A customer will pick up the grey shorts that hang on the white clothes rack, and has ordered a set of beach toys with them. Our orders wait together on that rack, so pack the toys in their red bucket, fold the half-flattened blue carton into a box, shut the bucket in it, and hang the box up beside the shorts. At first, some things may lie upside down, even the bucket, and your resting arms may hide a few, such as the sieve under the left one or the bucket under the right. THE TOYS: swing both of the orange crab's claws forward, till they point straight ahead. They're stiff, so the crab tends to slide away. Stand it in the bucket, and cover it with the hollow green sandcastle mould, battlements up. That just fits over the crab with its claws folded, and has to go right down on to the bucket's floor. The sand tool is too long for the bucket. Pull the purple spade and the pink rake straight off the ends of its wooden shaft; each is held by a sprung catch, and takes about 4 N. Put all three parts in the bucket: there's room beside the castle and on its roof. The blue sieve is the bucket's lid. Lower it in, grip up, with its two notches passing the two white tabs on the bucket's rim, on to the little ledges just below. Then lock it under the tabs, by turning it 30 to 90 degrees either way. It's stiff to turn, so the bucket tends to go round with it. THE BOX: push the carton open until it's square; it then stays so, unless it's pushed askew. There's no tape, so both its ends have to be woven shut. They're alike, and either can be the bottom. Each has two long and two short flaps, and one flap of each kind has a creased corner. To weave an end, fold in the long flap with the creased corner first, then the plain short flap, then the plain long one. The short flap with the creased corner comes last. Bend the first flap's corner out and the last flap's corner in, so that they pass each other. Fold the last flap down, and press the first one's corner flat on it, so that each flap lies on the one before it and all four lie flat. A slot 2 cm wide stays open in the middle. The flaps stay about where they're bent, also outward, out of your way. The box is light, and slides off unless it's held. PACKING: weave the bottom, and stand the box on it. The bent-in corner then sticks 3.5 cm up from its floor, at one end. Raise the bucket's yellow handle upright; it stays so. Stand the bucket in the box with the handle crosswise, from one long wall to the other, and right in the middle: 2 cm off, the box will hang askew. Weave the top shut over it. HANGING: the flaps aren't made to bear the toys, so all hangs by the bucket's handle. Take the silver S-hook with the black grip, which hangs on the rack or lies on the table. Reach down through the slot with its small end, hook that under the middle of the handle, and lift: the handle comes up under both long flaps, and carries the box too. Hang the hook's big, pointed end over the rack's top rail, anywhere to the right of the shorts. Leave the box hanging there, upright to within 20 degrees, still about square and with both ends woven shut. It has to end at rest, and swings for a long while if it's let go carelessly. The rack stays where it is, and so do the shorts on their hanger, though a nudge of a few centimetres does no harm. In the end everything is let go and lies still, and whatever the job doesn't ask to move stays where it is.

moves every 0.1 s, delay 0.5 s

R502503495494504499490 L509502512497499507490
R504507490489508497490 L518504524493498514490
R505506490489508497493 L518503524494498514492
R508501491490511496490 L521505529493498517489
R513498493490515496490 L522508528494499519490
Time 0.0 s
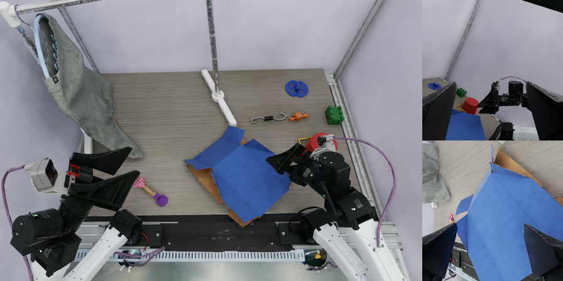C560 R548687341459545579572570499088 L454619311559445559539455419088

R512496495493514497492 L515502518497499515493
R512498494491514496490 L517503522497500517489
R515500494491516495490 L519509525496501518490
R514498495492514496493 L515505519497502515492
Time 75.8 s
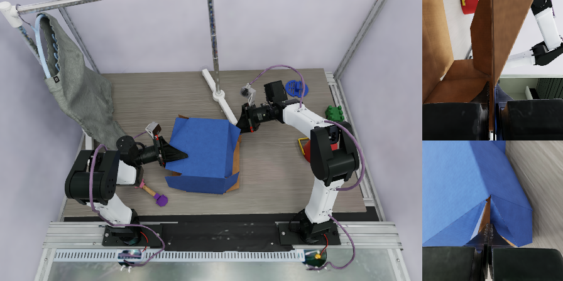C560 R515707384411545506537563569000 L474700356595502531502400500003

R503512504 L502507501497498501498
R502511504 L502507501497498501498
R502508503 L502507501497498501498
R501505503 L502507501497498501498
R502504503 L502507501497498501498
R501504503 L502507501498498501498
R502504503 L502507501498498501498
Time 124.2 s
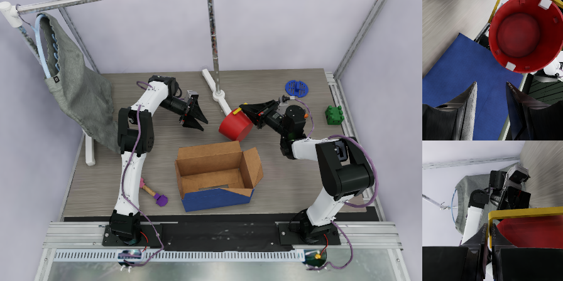C560 R523687398432502573495600493004 L490706389590536474542415531035

R495493493507498504496 L507497495
R496495493506498504496 L505494496
R495496493505497503496 L505494496
R495498493504497503496 L504494495
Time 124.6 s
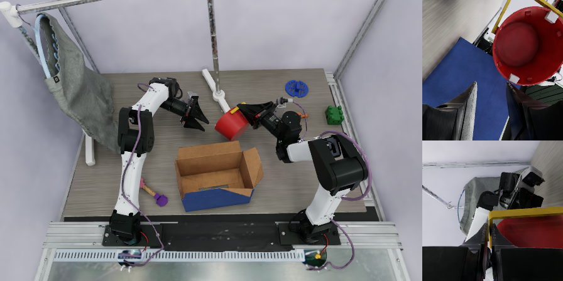C560 R521686398435493575490599501005 L491708390590535475542416534035

R495499493504497503496 L504494495
R495499493504497503496 L504494495
R495499493504497503496 L504494495
R495500493503497503496 L504494495
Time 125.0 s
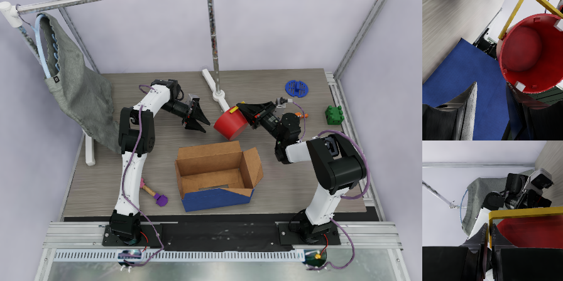C560 R520684398436489576488599505005 L491710390590535475543417536035

R495500493503497503496 L504494495
R495499493503497502496 L504494495
R495496493504497502496 L503493496
R495495493505497502496 L503492497
R495495493505497502496 L502492498
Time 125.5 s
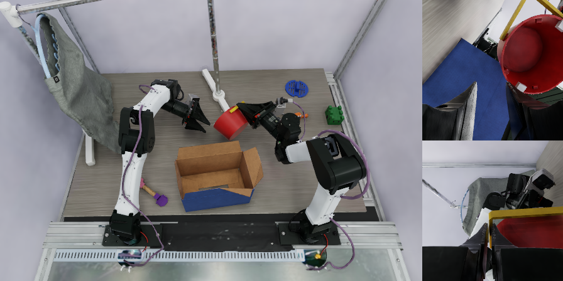C560 R520684398436488576488599505005 L492710390590535475543417536035

R495495493504497502496 L502492498
R495496493504497502496 L502492498
R495496493504497502496 L502492498
R495496493504497502496 L502492498
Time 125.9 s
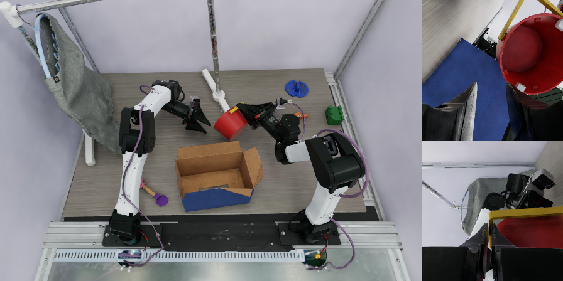C560 R520685398436489576488599504005 L492710389590535474543417537035

R495496493504497502496 L502492498
R495496493504497502496 L502492498
R496496494504498502496 L501492498
R497496495503498501496 L501493498
R498496496503499501496 L501493498
R499496497 L501493498
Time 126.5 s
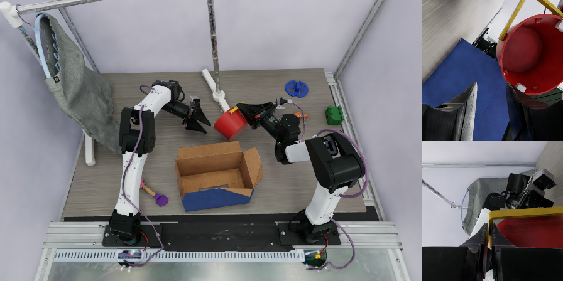C560 R520685398436489576487599504005 L492710389590535474543417537035

R499496497 L501492498
R499497498 L501492499
R500497499 L501492499
R500498499 L501492499
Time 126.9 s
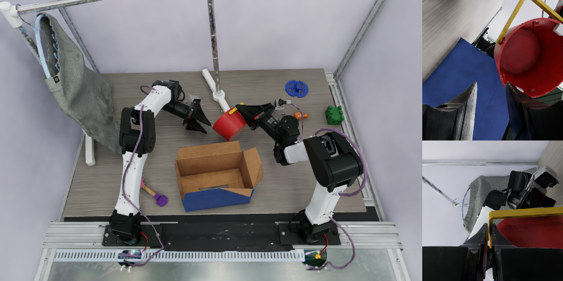C560 R519685397435487575486599506005 L492710389590535474543417537035

R500498499 L508496501505501501500
R500498499 L514500503508501503500
R500498499 L516501503509501503500
R500498499 L516502502510501503500
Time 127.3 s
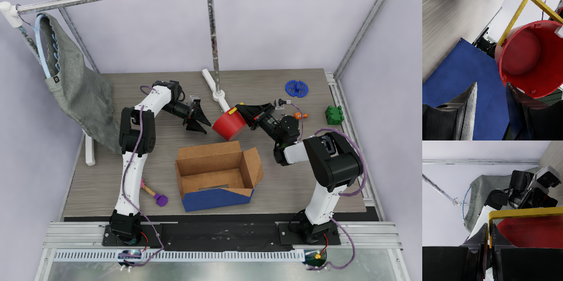C560 R519684396435486574486599506005 L492710389590535474543417537035

L513503503510501504500
L509503504510500504500
L508503504508500504500
L508502502506499503500
L508501501505499503500
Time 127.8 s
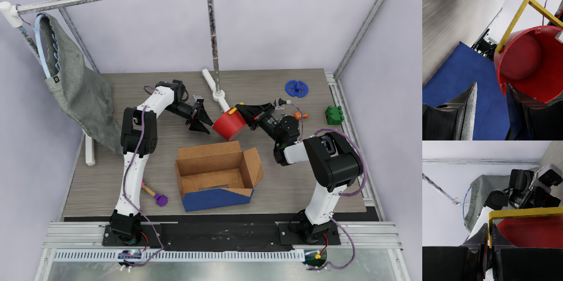C560 R519684396435485574486599507005 L497711388590535474543416534035

L508501500504499502500
L505499501505500502500
L501497502506500502500
L499497502506500502500
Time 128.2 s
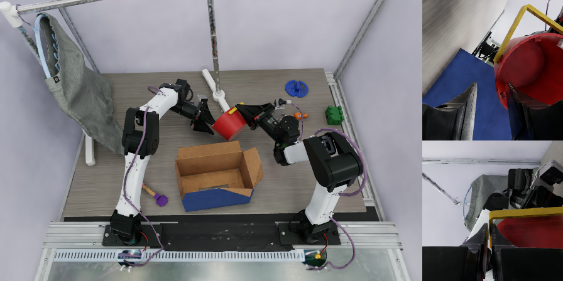C560 R519684396435485574486599507005 L500712389590536475543415530035

L498497503505500502500
L498497502505500502500
L498497502505500502500
L498497502505500502500
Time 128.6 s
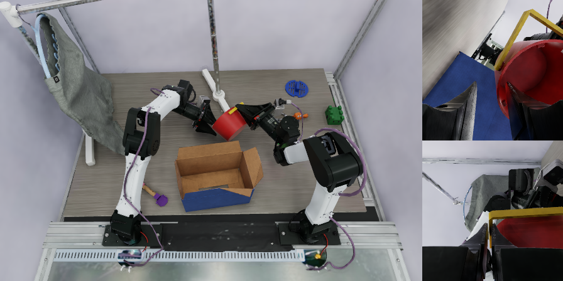C560 R519684396435485574486599508005 L502713388590536475543415529035

L498497502505500502500
L498497502505500502500
L498497502505500502500
L498498502504500502500
L499500502503500502500
L499503501
L500504501
L500503501
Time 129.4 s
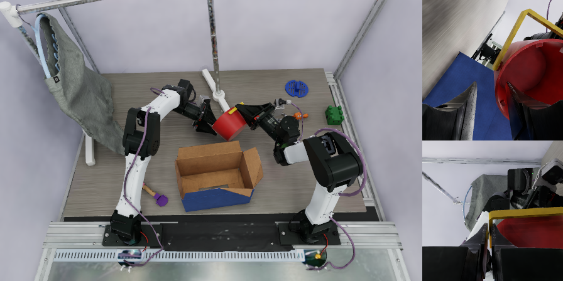C560 R519684396435485574486599508005 L502712388590537475543414528035

L500502501
L500502501
L500502501
L500502501
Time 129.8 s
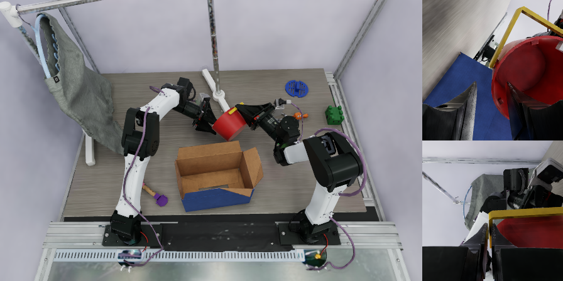C560 R519684396435485574486599508004 L502711388589539477544414525035

L500502501
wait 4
L500501501499500500465
L500501501499500500465
L500501501500500500477
hold
R501500501
hold
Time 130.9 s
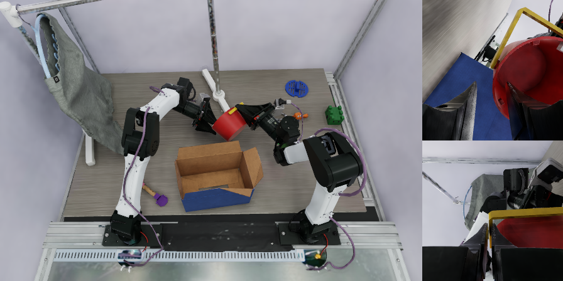C560 R519684396435485574486599508004 L502712388589539477545414525029

hold
R502500501
R501500501
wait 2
R501500502
R501500502
R501500502
R501501502
R501501502
R501501502
R501501501
R501501501
R501501501
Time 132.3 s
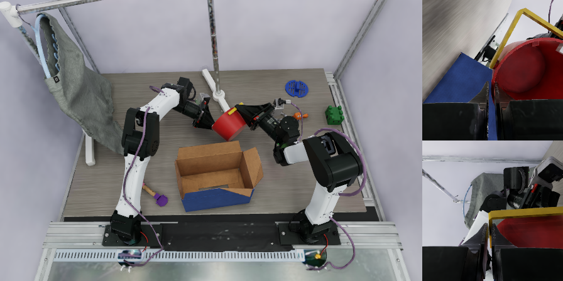C560 R519684396434484573486599508004 L502711388589540477545414525004

R501502502
R501502502
R501502501
hold
R500502501
hold
R501502501
R501501502
R501501502
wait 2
R500501501499500500516
R500501501499500500516
R500500501499500500515
L500496498497499499497
L500494498497499499497
L500494498497499500497
L500494497496499500497
L500494497496499500497
L500494497496499500497
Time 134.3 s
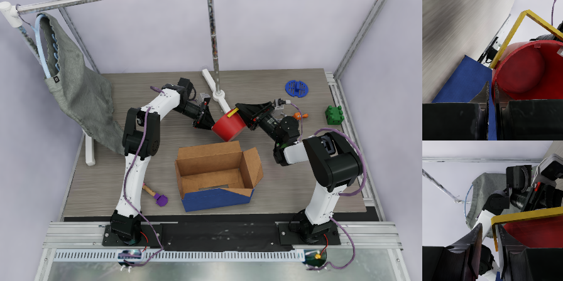C560 R519683395434484573484599507019 L502713389589540477545413522004

R507499490501499499500 L500494497496499500497
R514496478502498500500 L500494497496499500497
R520496470 L500494497496499500497
R524492466503497501500 L500494497496499500497
R524492481504495493500 L500494497497500499497
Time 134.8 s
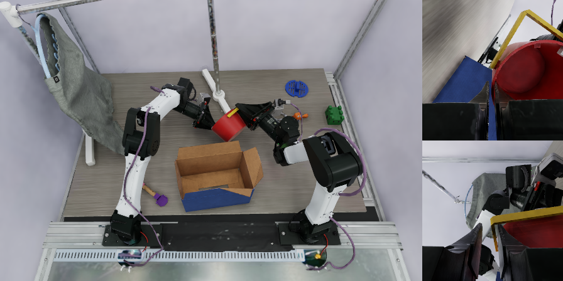C560 R519684395434485573484599507020 L502713389589540477545413522004

R525498494503492485500 L500495497
R525506505502489478500 L497493500506503501497
R524514510500487473500 L494491503514505503497
R521520510499485471508 L491489506522508505497
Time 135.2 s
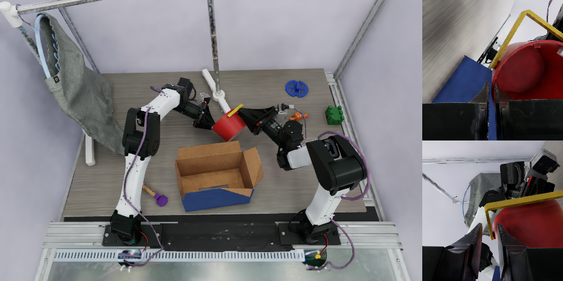C560 R523686391434488574486599504020 L502713389589540477545414523004

R521524507498485470508 L489491508527509508497
R521525505496484471511 L487493507528511510497
R523525503496484473506 L485494507528511511497
R524524503495485473509 L485494508528512511497
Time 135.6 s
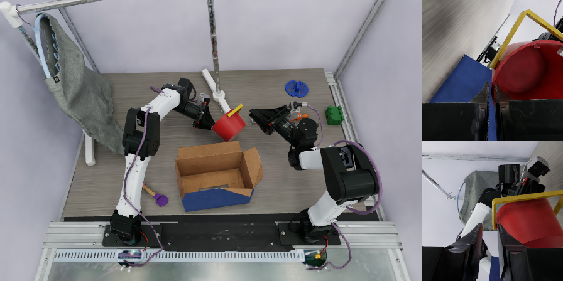C560 R533685391432493573497600506020 L502713389588540477545414523004

R526528503495486473506 L484496508528512511497
R528534504492487473509 L484497508527513511497
R529537503491488473505 L484498509527513511497
R531537502490489473508 L485497511527514511497
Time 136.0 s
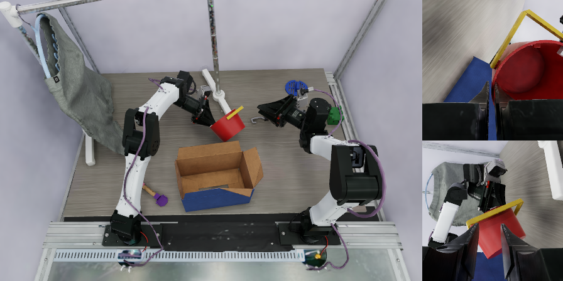C560 R541689397427513567523597507030 L500710391585549480550414501004

R532535502491489472505 L486499511527514511497
R533532502492489471509 L487500512527515512497
R533530501492489472506 L488504513527515512497
R533529500492489472509 L489505515528515512497
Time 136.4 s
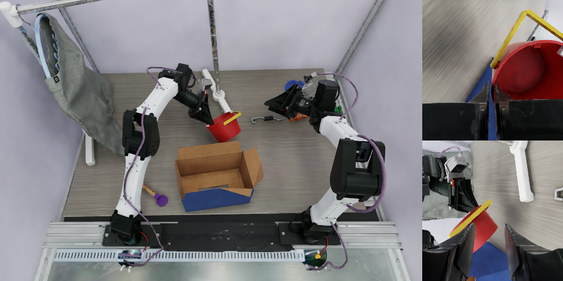C560 R549692403427533560548587510040 L496709394579560484556421476004

R533527500492489473506 L490507517529515512497
R533526501492489473508 L490507518529516512497
R534525501492489474505 L490504517529516513497
R534524502492489474500 L490500517530516513497
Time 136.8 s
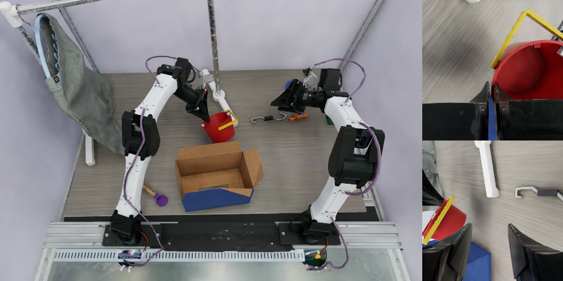C560 R558698408434554552568572512049 L493708397572569490557433452004

R534523502492489474500 L491497516530516513497
R534522503492489473500 L491497516530516513497
R533522503492489473500 L493497517530516513497
R532522503492489473500 L493502517526513511497
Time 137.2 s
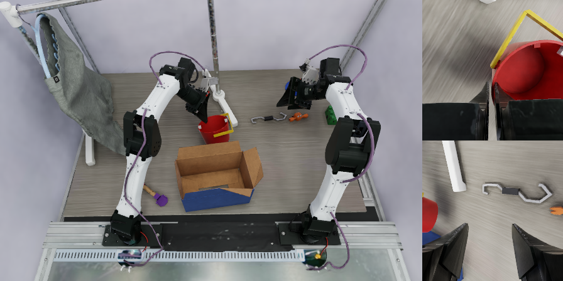C560 R567704412446572545584552517058 L490713400564577495555450433004

R531522503492490474500 L494506516522510509497
R520518499493492481500 L495501516517506506497
R515517500495493485500 L497499515513503504497
R511515501497495489500 L498502513510501503497
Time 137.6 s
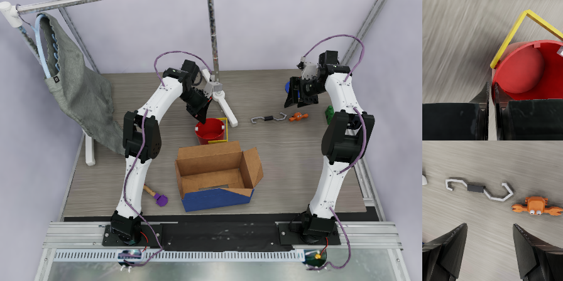C560 R577709416463585538592529524060 L488717401555583501547469417004

R510514506499495491500 L498504510508500503497
R508514508500496492500 L498506508506500502497
R505512510500496493500 L498508508505500502497
R504510511501497494500 L499509507505499502497
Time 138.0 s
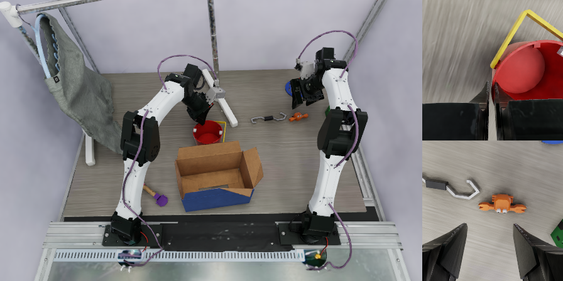C560 R586714419481592533595509531060 L488720402551586506540482410004

R502508510501497496500 L498509507504499502497
R498506504500499499500 L498509506504499503497
R495505500499501502500 L497508505503499503497
R493504497498502504500 L497507504503500503497
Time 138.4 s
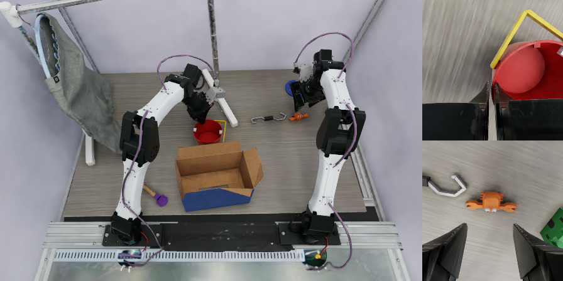C560 R590717419488594531594501534060 L488720403552585508540484410004

R493504497498501504500 L497507504503500503497
R493504497498501503500 L497508504502500504497
R494504497498501503500 L497508504502499503497
R494504497498501503500 L497507504502499503497
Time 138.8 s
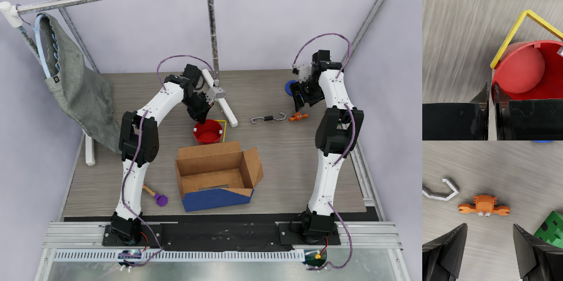C560 R591719421491595531593497536060 L488720403552585509540485410004

R494504497498501503500 L497507504502499503497
R494505497498501503500 L497508504503500504497
R494505497498501503500 L497508504503500504497
R494504497498501503500 L497508504503500504497
R494504497498501503500 L497508504502499503497
R494504497498501503500 L497508504502499503497
R494504497498500502500 L497507504502499503497
R495504497498500502500 L497507504502499503497
R495505497498500502500 L497507504502500503497
R494504497498500502500 L497507504502500503497
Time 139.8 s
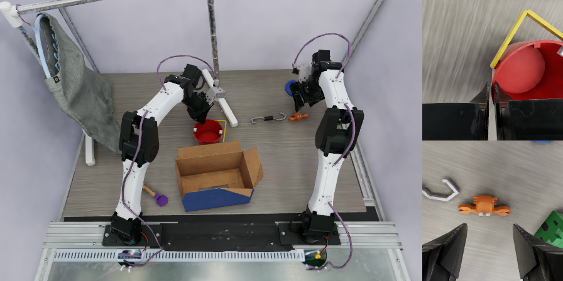C560 R591719421491595531594497535060 L488720403552585509540485410004

R495504497498500502500 L497507504502499503497
R495504497498500502500 L497507504502499503497
R494504497498500502500 L497507504502499503497
R495504497498500502500 L497507504502499503497
R494504497498500502500 L497507504502500503497
R495504497498500502500 L497507504502500503497
R495504497498500502500 L497507504503500503497
R495504497498500502500 L497507504502499503497
R494504497498500502500 L497508504502499503497
R495504497498500502500 L497507504502499503497
R495504497498500502500 L497507504502499503497
R494516499498503502500 L499502500500500501514
R494527501499506502500 L502497496497500498511
R493535502499506502500 L501499498499500499526
R494535504499505502500 L500501501500500500516
R495527509501503501500 L498489500500500501512
R496524510 L498478499
R496520506 L498477499
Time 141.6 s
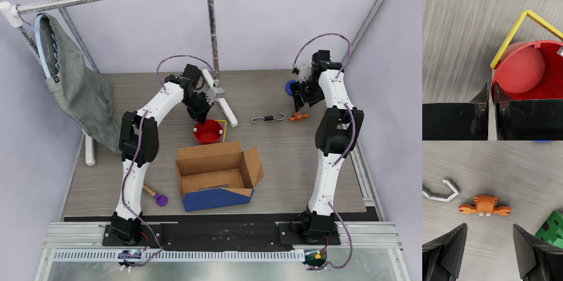C560 R591720421491595531594498534060 L488720403552585509540485410009

R496520504500500501500 L498473500
R496518504 L498477498
R496518504500499501500 L497477498498500502500
R496515502 L498479499
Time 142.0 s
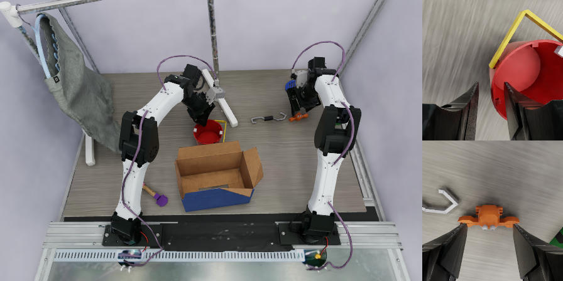C560 R589728421491595531595499530060 L488719403553585508540484410030

R497512500 L498487498498500502500
R497510498498499500500 L497496496497500502500
R497509497 L497500496497500503500
R497508496497499500500 L498497499
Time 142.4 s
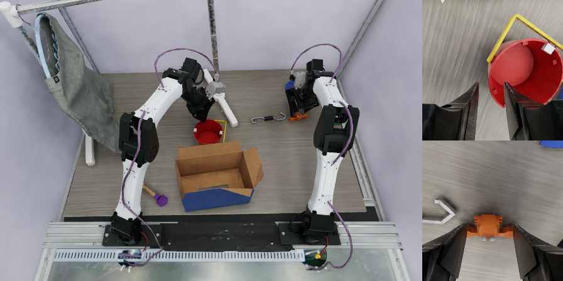C560 R589731423491594532595499530060 L488711403553584509540485409030

R497508496497498500500 L499494502
R497508495497498500500 L499495501
R497507495497498500500 L499499500
R497508495497499500500 L498503498
